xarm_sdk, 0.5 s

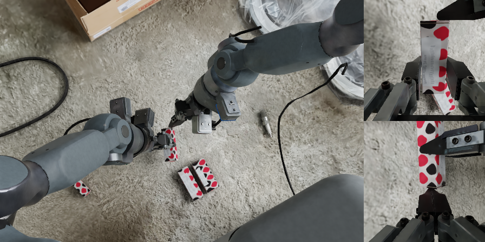R 360 -5 54, -3 60 -80, 30 77 57, 0. L 318 24 51, -16 -39 -91, -33 -84 42, 27. Camera 140 84 1476, 15 -8 -99, -48 -88 0
right.set_servo_cartesian([359.9, -4.7, 54.1, 144.5, -11.7, 166.7])
right.set_gripper_position(0)
left.set_servo_cartesian([318.4, 23.9, 50.8, 155.0, 0.1, -21.6])
left.set_gripper_position(230)

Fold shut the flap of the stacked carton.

right.set_servo_cartesian([368.8, -18.7, 71.5, 144.2, -12.1, 166.6])
right.set_gripper_position(201)
left.set_servo_cartesian([316.5, 21.5, 52.1, 154.9, 0.0, -21.7])
left.set_gripper_position(190)
